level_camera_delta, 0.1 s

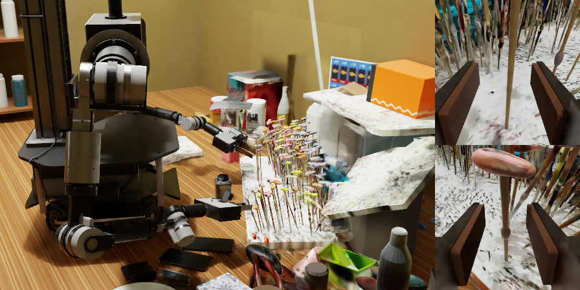R 94 795 1576, 79 21 58, 61 -15 -78, 27. L 148 781 2033, 76 28 -58, -61 0 -80, 33. Camera 930, 0 34 94, 100 0 0

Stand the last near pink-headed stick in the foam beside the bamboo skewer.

R513503510500500500499 L478493516500500501501
